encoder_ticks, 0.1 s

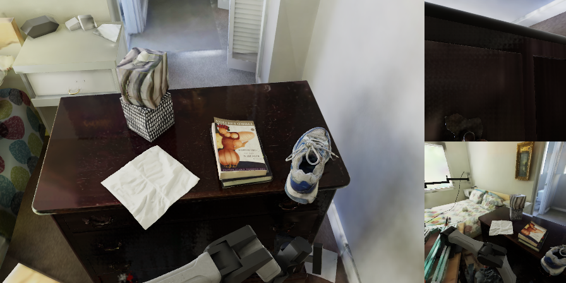R joints -37 192 124 34 -30 56, 532 -257 -249, 88 -3 -48, -47 -25 -85, 4. Camera -102 -276 860, 62 26 -74, 39 -92 0
1623,4235,3462,2434,1703,2682,4

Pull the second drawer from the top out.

1543,4211,3383,2455,1629,2621,0
